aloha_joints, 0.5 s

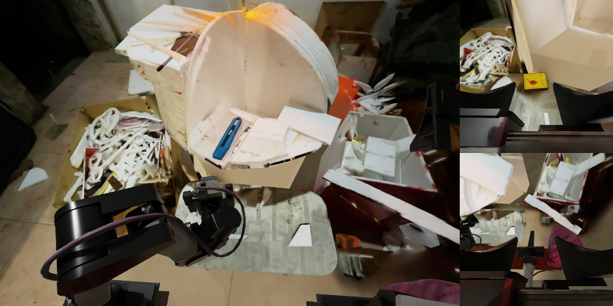R joints -11 85 111 -87 -4 -10, 276 -357 320, 48 -2 -87, -1 -100 2, 87. L joints -59 118 33 55 -69 -29, 306 101 17, 96 23 -18, 23 -97 0, 86. Camera 36 1 628, 56 6 -83, 6 -100 -3
[-1.025, 2.061, 0.570, 0.962, -1.211, -0.502, 0.99, -0.193, 1.490, 1.941, -1.520, -0.075, -0.174, 1.00]

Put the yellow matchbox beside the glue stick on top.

[-1.025, 2.061, 0.570, 0.960, -1.213, -0.504, 0.88, -0.193, 1.490, 1.941, -1.520, -0.075, -0.174, 1.00]
